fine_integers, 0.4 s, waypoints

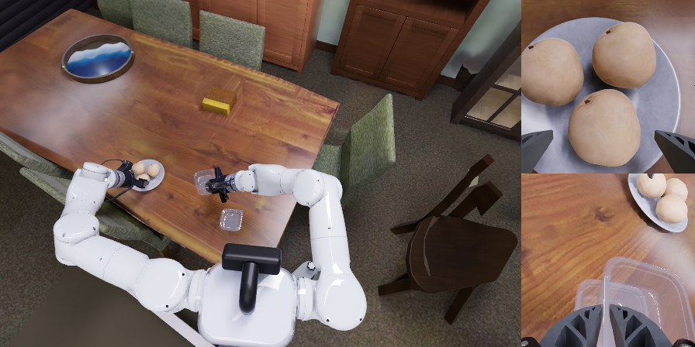R 465 241 88, 14 75 -65, 82 28 51, 3. L 493 560 63, 49 -14 -86, -27 -96 0, 72. Camera -101 -21 1208, 51 3 -86, 8 -100 1
46472,24135,8793,-13000,-22842,-11547,325,49261,56007,6315,29343,-4023,8035,7239

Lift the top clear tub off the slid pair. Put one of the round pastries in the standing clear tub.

46471,24114,8781,-13010,-22829,-11551,0,50184,55642,3974,29400,-4064,7905,7311
